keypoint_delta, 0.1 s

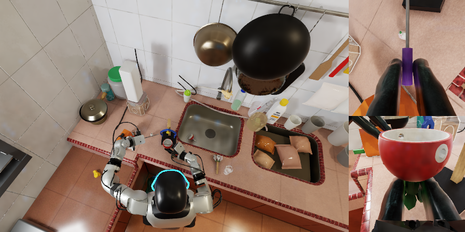R -23 1056 447, -81 18 56, 58 4 81, 17. L -193 1031 486, 42 73 54, 25 48 -84, 12. Camera 1131, 1 84 54, 100 -2 0

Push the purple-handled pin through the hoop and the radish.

R500500500510501514490499486 L494490509504485514517493492
